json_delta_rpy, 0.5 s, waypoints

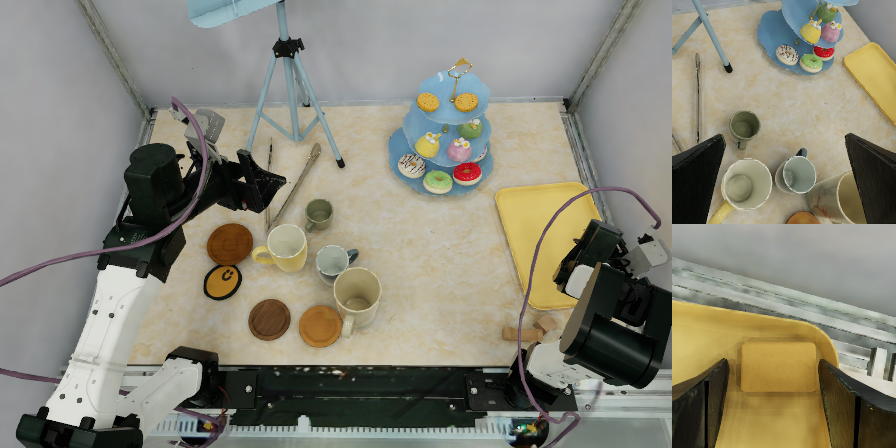R 221 -535 26, 20 -83 -53, -97 -24 1, 64. L 290 165 325, 75 -62 -25, -52 -77 37, 89. Camera -160 12 950, 49 4 -87, 1 -100 -4

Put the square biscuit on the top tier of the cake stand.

{"right": {"position": {"x": 1.0, "y": 0.1, "z": 0.7}, "rotation": {"roll": 0.2, "pitch": 0.1, "yaw": 0.3}, "grip": 0.54}, "left": {"position": {"x": 0.0, "y": 0.0, "z": 0.2}}}
